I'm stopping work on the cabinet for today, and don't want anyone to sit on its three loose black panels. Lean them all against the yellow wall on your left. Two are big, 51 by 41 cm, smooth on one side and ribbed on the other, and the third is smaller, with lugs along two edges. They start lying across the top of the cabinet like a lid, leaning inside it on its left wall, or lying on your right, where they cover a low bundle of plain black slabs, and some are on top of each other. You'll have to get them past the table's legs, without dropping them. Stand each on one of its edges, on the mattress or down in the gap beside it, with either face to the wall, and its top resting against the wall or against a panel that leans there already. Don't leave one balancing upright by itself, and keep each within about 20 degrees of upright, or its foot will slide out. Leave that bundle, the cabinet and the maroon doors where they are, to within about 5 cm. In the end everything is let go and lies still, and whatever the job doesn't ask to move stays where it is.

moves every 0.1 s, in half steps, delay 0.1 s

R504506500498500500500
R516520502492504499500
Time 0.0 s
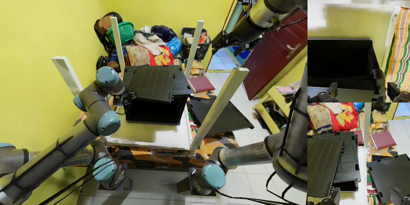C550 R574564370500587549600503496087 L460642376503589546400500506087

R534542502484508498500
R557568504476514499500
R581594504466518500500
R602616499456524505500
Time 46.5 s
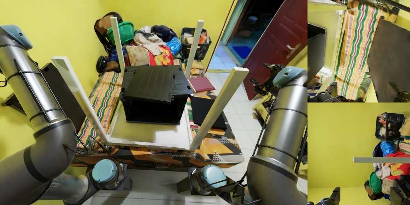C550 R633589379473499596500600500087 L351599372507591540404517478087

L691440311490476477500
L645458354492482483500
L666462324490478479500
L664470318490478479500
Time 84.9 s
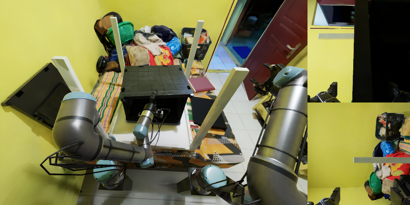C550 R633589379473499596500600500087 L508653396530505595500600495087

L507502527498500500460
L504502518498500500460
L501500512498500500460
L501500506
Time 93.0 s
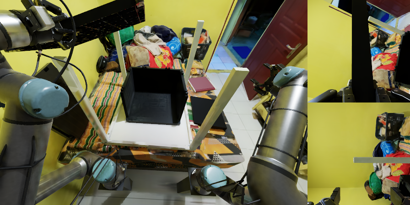C550 R633589379473499596500600500087 L429542374529526592529589466032

L330574508424442468490
L314578487423436458490
L305580464424430448490
L305578442427426437490
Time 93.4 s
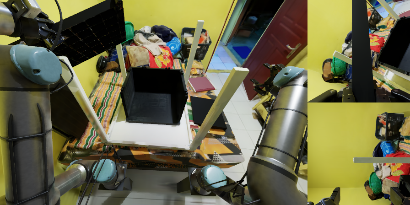C550 R633589379473499596500600500087 L409550376513551585548572450032

L311572421432424431490
L325566404440424428490
L342556396450426427490
L364546394460432430490
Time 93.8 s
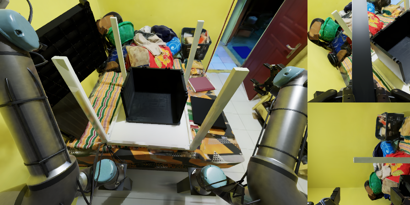C550 R633589379473499596500600500087 L386559368505572569579540453032

L389536401469438437490
L415528414476448448490
L439520436484462461490
L461512458489476475490
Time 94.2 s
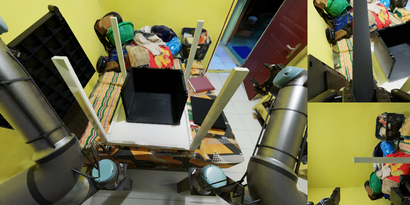C550 R633589379473499596500600500087 L372564356508580560596511473032

L479508476494486485490
L489504489497492492490
L496502496
hold
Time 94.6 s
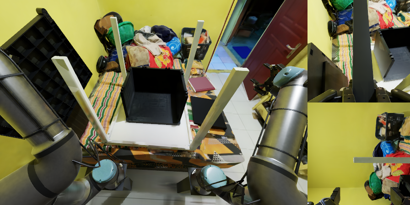C550 R633589379473499596500600500087 L368565352510581558598502481032

hold
hold
L489516511498500498490
L460558542493496495490
L420622585485492490490
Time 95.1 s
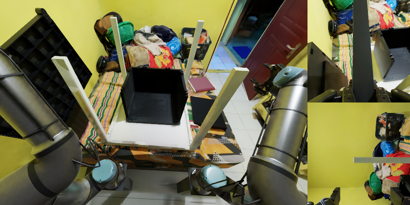C550 R633589379473499596500600500087 L368565353510581558598502481032

L384698625476486484490
L401678609478488486490
L388736624474486483490
L421682591481490488490
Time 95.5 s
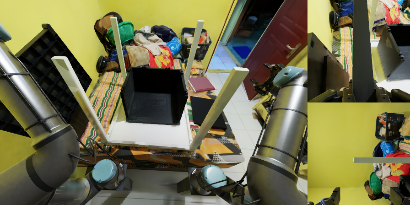C550 R633589379473499596500600500087 L357583365511584552599495486032

L414740602474486485490
L440686575481490488490
L438740579476486486490
L445768572472486487490
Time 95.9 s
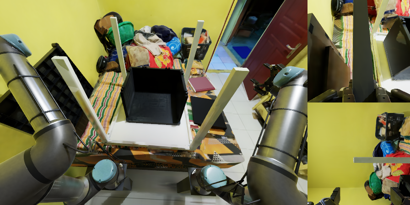C550 R633589379473499596500600500087 L346608376514588545599488492032

L460722555479488490490
L468720544479488490490
L481674530483490492490
L490624519487494495490
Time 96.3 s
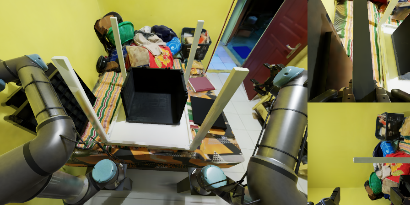C550 R633589379473499596500600500087 L341635384516591537599483499032

L495578511492496497490
L499544506
L500522502
L500512502
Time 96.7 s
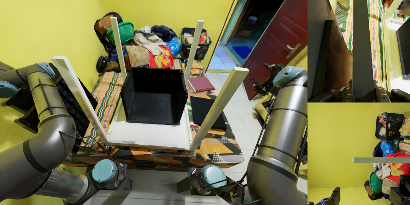C550 R633589379473499596500600500087 L339647385517593534598482502032

L502508500
L502506500
L502504500
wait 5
L502512500
L502520500502502502490
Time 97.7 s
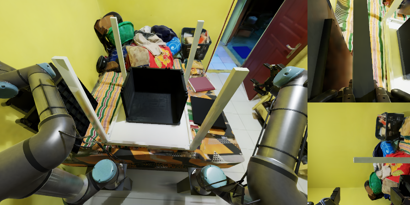C550 R633589379473499596500600500087 L340648386517593534598482502032

L502526500
L500526500
L502524500504502504490
L502524500
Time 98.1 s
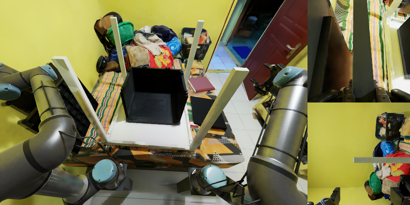C550 R633589379473499596500600500087 L340651386516593534598482501032

L502522500504502504490
L500516500
L500514500
L500512500
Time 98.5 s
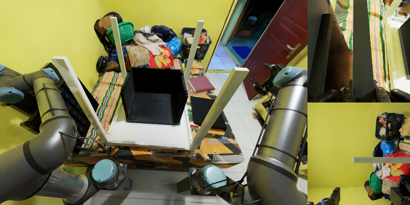C550 R633589379473499596500600500087 L340654386516592535599483500032

L500512500502502504490
L502512500
L502510500
L500510500
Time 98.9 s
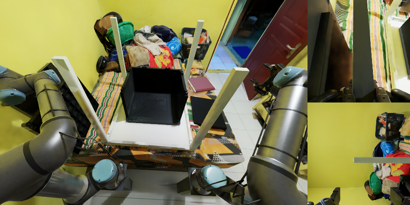C550 R633589379473499596500600500087 L340656386515592535599484500032

L500508500
L500506500
L500504500
L500504500
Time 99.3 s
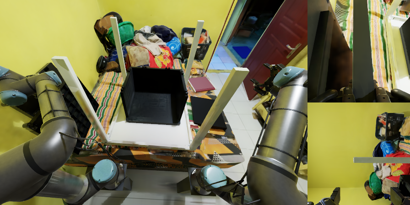C550 R633589379473499596500600500087 L340657386515592536599485499032

L500504500502500502490
L500504500
L500506500
L500506498
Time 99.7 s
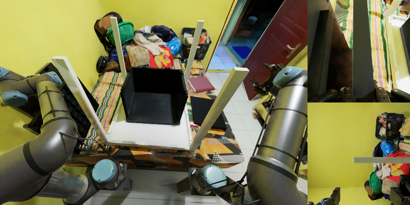C550 R633589379473499596500600500087 L340658386514592536599485499032

L500506498
L500506498502502502490
L500504500
L500504500
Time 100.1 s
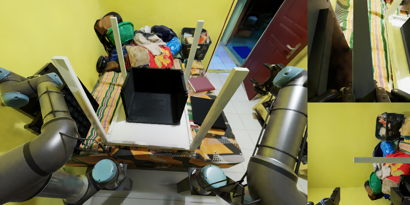C550 R633589379473499596500600500087 L340659386514592536599485499032

hold
hold
hold
hold
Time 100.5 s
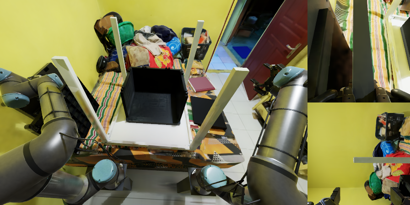C550 R633589379473499596500600500087 L340660386514592537599486499032

hold
hold
L500496498500498502540
L498494498500498502540
L501484494500498502540
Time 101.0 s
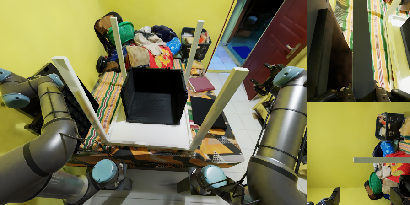C550 R633589379473499596500600500087 L340660386514592537599486498032

L505474491500498502540
L509466487500498502540
L507470489500500500534
L505466489500500500518
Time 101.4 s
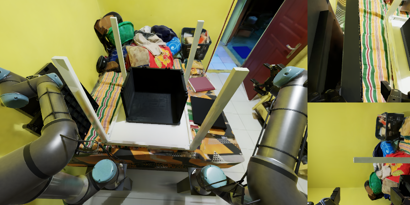C550 R633589379473499596500600500087 L341657385513592537599487499070

L503464490500500500516
L501460488500500500513
L499456486
L496454484
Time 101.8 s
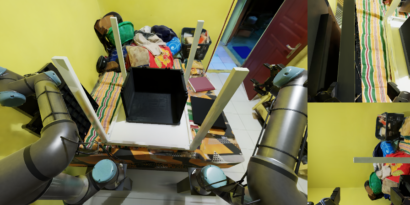C550 R633589379473499596500600500087 L341653383513592537599487499087

L497460486
L497458486
L497458486
L497460486
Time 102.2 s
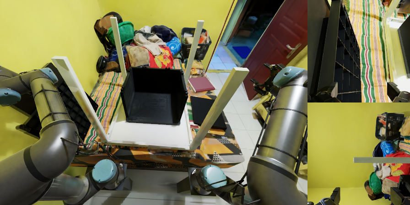C550 R633589379473499596500600500087 L341648382513592537599487499087

L499470490
L499480492
L500488496
L500494498
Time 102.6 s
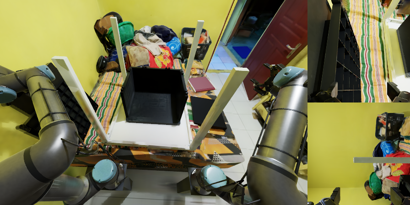C550 R633589379473499596500600500087 L341644380513592537599487499087

L500496498
hold
hold
hold
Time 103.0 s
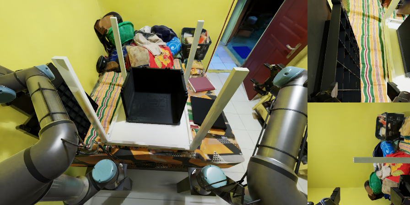C550 R633589379473499596500600500087 L341644380513592537599487499087

hold
hold
hold
hold
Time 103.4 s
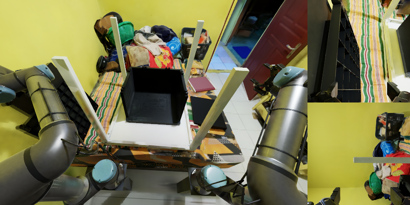C550 R633589379473499596500600500087 L341644380513592537599487499087

hold
hold
hold
hold
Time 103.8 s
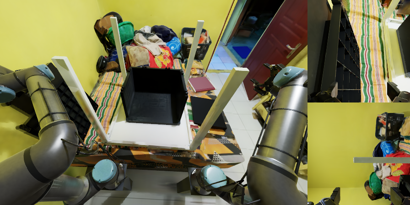C550 R633589379473499596500600500087 L341644380513592537599487499087

done
